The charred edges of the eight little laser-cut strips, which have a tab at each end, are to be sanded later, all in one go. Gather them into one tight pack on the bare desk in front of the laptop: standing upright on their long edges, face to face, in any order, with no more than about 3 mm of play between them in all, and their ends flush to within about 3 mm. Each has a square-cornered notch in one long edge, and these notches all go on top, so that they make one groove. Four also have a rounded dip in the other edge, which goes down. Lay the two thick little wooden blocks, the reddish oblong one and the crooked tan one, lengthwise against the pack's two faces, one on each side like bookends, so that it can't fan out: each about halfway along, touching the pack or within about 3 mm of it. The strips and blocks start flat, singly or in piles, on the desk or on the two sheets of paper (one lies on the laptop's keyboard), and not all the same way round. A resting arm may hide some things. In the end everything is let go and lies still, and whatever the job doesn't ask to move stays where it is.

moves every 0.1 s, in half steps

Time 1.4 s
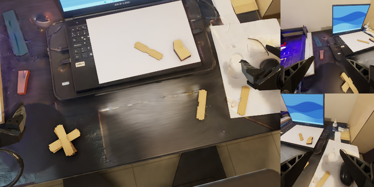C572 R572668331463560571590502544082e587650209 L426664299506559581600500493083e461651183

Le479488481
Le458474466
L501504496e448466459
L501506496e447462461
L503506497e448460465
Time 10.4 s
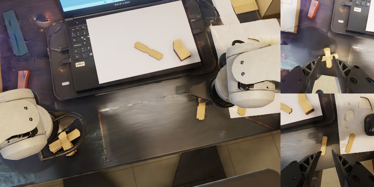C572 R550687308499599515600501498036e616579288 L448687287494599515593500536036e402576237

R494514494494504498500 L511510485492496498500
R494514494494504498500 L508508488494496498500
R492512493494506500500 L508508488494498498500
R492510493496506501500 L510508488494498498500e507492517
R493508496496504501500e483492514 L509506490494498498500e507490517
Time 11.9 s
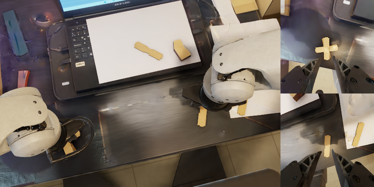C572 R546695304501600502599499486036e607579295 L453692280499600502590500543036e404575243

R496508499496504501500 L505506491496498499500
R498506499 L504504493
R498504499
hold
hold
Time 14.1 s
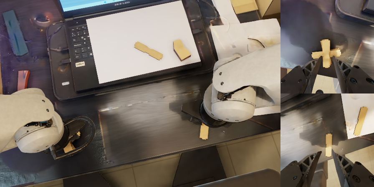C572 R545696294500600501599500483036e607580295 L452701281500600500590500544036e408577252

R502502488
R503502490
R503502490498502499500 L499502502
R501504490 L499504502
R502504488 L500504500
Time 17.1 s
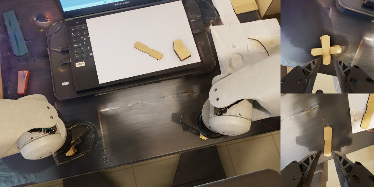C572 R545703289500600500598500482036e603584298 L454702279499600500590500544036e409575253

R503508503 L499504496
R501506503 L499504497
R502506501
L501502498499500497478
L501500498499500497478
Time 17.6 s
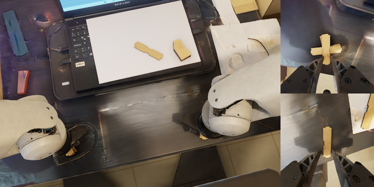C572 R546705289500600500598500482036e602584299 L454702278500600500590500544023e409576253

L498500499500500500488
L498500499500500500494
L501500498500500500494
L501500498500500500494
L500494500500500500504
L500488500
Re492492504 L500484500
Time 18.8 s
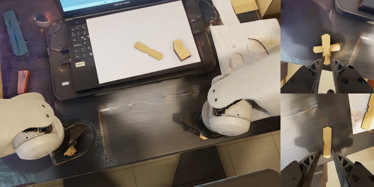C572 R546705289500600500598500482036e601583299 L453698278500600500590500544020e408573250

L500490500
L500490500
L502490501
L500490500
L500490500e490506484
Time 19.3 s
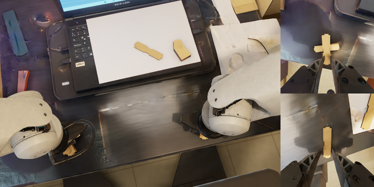C572 R546705289500600500598500482036e601583299 L453695278500600500590500544020e407572249

L500490500e489508482
L504490501
L504490501
L503490503
L501494503
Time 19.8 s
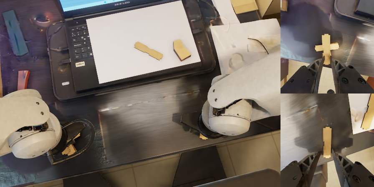C572 R546705289500600500598500482036e601583299 L453693278500600500590500544020e406572246

L502496501e496506492
hold
hold
hold
hold
R500502500
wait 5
R500504500
R500506500
R500506500
R501504498
R503500499
hold
R503496499
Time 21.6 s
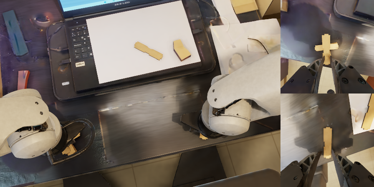C572 R546705290500600500598500482034e601583300 L454693278500600500590500544020e405573245

R503492499
R500494500500500500479
R500498500500500500479
R500498500500500500488
hold
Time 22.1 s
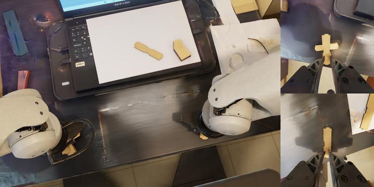C572 R546704290500600500598500482014e601582299 L454693278500600500590500544020e405573245

hold
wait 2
R500494500
R500488500
R498474499
R498464499
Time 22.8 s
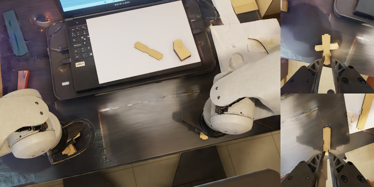C572 R546700289501600500598499482014e603580298 L454693278500600500590500544020e405573245

R497460501
R497462503
R497478503e519498487
R497492503e513506491
hold
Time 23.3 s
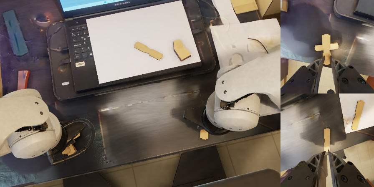C572 R546694289501600500598499482014e606578295 L454693278500600500590500544020e405573245

hold
hold
hold
R500500500500500500522
R500500500500500500522
R500500500500500500512
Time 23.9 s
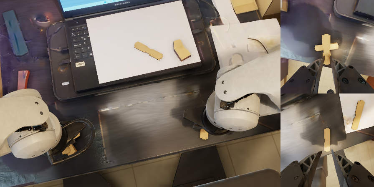C572 R546694289500600500598500482034e606578295 L454693278500600500590500544020e406573246

hold
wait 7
L500500500500544500500
L500500500500586500500
L497500503500596500500
L497500503500596500500
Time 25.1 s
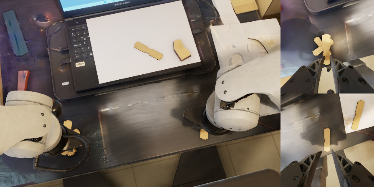C572 R546694289500600500598500482035e606578295 L454693278501600500599499484020e407570248

L495498503501596503500
Re508508494 L496498501501596503500
Re510510495 L498500499500598500500e512484510
L496500499500598500500e521474521
L494500500501598503500
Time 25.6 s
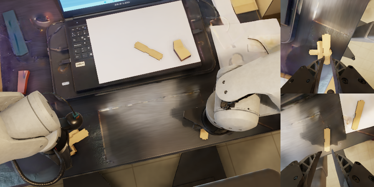C572 R546694289500600500598500482035e607579295 L454693278502600500547500412020e411565251

L493498502501600503500
L506498502499560504500
L514498502499518504500
L526498504500508500500
L529498501500508500500
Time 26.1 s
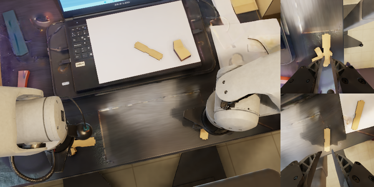C572 R546694289500600500598500482035e607579295 L457692279501600500511500401020e418560258

L531498501500510500500
L523500499500508500500
L521500498499508502500
L525500499497512501500
L531500501498516499500
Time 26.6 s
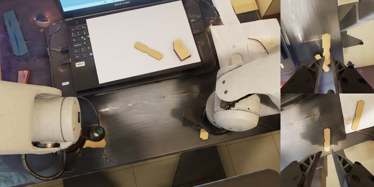C572 R546694289500600500598500482035e608579295 L464692279500600500501500400020e422560263

L529500503500514500500e514506517
L529500503500514500500e512508516
L521500498500510500500
L521502500500512500500
L527502500500516500500
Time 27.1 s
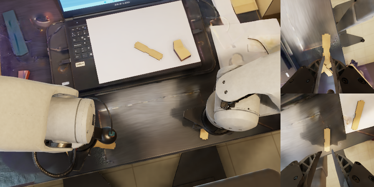C572 R546694289500600500598500482035e608579295 L471692279500600500490501401020e426561267

L531500501498516499500
L529500503498516499500
L522500505500514500500
L523500501500514500500
L527500502500518500500
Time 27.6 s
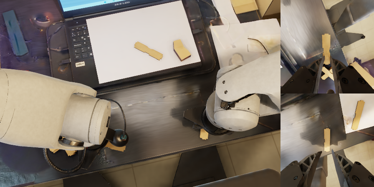C572 R546694289500600500598500482035e608579295 L477692280501600500476500403020e432561271

L529500503500520500500
L527502502500518500500
L527502502500520500500
L529502503500522500500
L529502503499524502500
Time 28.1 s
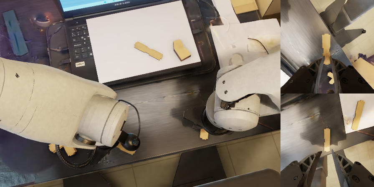C572 R546694289500600500598500482035e608579295 L484692280501600500461501408020e438561275

L521502500499516502500
R500512500 L518504501500516500500
R498524499 L520506502500520500500
R500530500 L522506503500522500500
R502520501 L516504501500516500500
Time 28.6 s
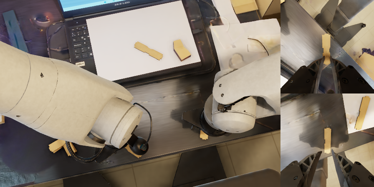C572 R546698289500600500598500482035e606581296 L490693281501600500444501417020e446561278

R503520499 L516506501499518502500
R500522500 L523508501500524500500
R503520499 L520506502500522500500
R502516501 L516506501499522502500
R502514501e484494510 L518508501500526500500
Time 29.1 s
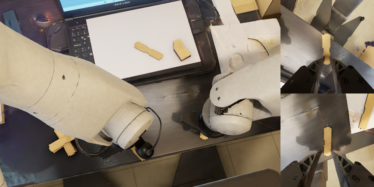C572 R546702289500600500598500482035e604584297 L494695281500600500431500428020e452561280

R502512501e482492509 L516508501500524500500
R503506503 L506506500499512502500
R501504503 L506506500499514502500
R501506503 L510506501500520500500
R502506501 L510506501500520500500
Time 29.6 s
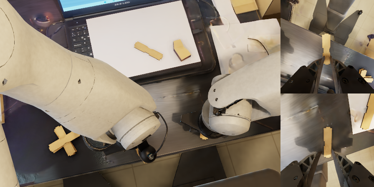C572 R546704289500600500598500482035e602583299 L498696281501600500418501443020e458561281

R500504500 L504506501499514502500
R500504500 L503506503499514502500
R500504500 L506506502499518502500
R501504503 L506506502501518503500
R501504503 L504506501502516501500
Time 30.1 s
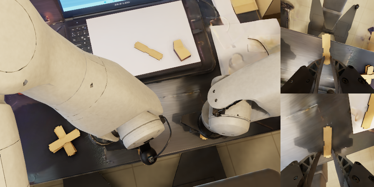C572 R546705289500600500598500482035e601583299 L500697281501600500410501456020e463561282

R501504503e492492504 L502504501500510500500
R501504503e490492505 L502504501499512502500
R501506503 L505504504499518502500
R501506503 L505504504499520502500
R501506503 L503504505502516501500
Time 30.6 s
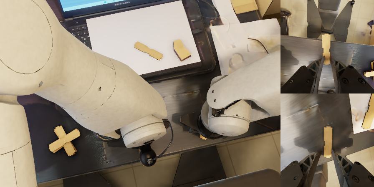C572 R546705289500600500598500482034e600583300 L502698281501600500405501469020e466561282

R502506501 L503506503502514501500
R502506501 L504506501499514502500
R501506503 L506506502499516502500
R503506503 L502504501500510500500
R504506501 Le493506502
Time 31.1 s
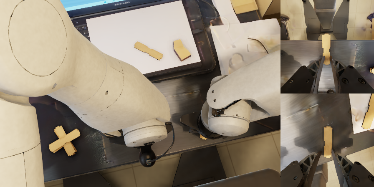C572 R546705289500600500598500482034e600583300 L503699282501600500402501479020e469561283

R501506503 Le491506501
R501506503
R504506501
R504506501
R501506503
R501506503
R504506501
R504506501
R501506503
R501506503
R504506501
R504506501
R501504503 L501506498
R501502503 L500510494
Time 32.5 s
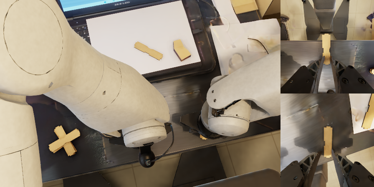C572 R546705289500600500598500482034e600583300 L503700281501600500402501479020e468563283

R504502501 L500514492499498502500
R503502503 L501516490
R501502503500500500479 L500516492
R501502503500500500479 L499514496
R504494501500502500488 L500510500
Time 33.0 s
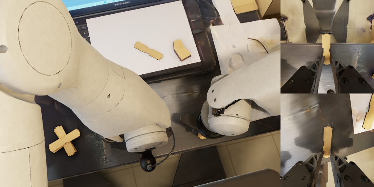C572 R545705289500600500598500483020e600582300 L503703279500600499402500478020e469566284

R504488501500502500493 L499508502
R503478499500500500493 L499506502
R501474498500500500493 L499506502
R500474500500500500504 L499504502
R498484499 L499502504
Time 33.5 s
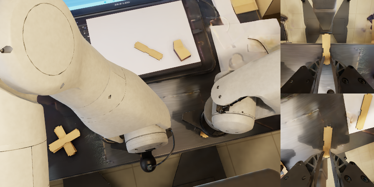C572 R546700289500600500598500482020e603579298 L503704279500600499402500478020e470567284

R498484499500500500490 L499502504502500501516
R500480500 L499502502502500501516
R497480501502500501504e521500488 L500500500500500500510
R497482501e521504486
R496490499 L498494499
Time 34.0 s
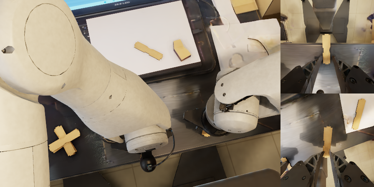C572 R546696289501600501598499482020e606579296 L503705279500600500402500478035e470567284

R496496501 L499490502
L499486502
L502486501
L500490500
L500492500e488498498
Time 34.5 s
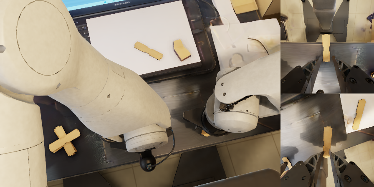C572 R546695289500600501598500482020e606579296 L503702280500600500402500478035e469564284

L500490500e488496498
L503490499
Re508506496 L502488501
Re508506494 L502488501
L502488501
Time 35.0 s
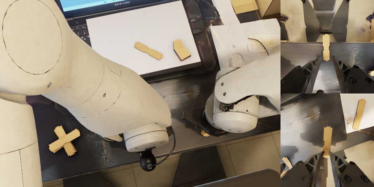C572 R546695289500600501598500482020e607579295 L503700280500600500402500478035e468563283

L500488500
L500488500
L502488501
L502490501
L500494500
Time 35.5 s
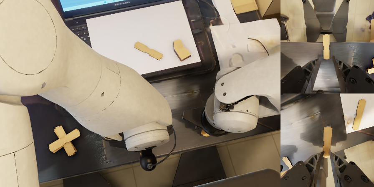C572 R546695289500600501598500482020e607579295 L503698280500600500402500478035e467561282

hold
hold
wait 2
R500500500500482500500 L489494501500496500500
R500500500498464499500 L479490500500494500500
R502500501498460499500 L472488502500492500500
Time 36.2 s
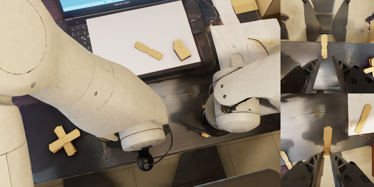C572 R546695289500600500600500496020e606578296 L501696279500600500403500476035e465560282

R503500503502462501500 L472488502500490500500
R503500503502462501500 L472488502500490500500
R503500499500476500500 L480494502502494501500
R502500501501478498500e476478509 L480496502502490501500
R500500500500466500500e471472512 L475494501500486500500
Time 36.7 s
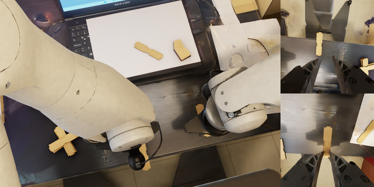C572 R546695289499600501596500529020e602574297 L495694279500600500405500468035e460557280

R501500503500462500500 L470492501500486500500
R504500501501464498500 L470494503500486500500
R504500501501464498500 L470494501500484500500
R502500501500472500500 L479494502502488501500
R502502501500470500500 L479496502502488501500
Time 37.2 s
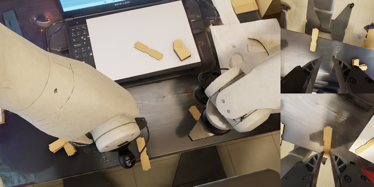C572 R546695289499600501581500558020e598570298 L488692279500600500410500456035e454555278

R503502499500460500500 L472498502500484500500
R503500499501458498500 L468498503500482500500
R504500501501458498500 L470498503500482500500
R502500501498464499500 L475498501500486500500
R504500499498462499500 L473500500500484500500
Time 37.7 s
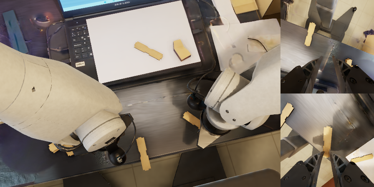C572 R546695289499600500553500585020e594567299 L481692280500600500417500444035e448554276

R503500503501452498500 L470500501500480500500
R504500501501450498500 L470500503502480501500
R502500501500450500500 L470500501502480501500
R504500501501472498500 L482500499500488500500e476504490
R504500501501470498500 L481500500500488500500e474504490
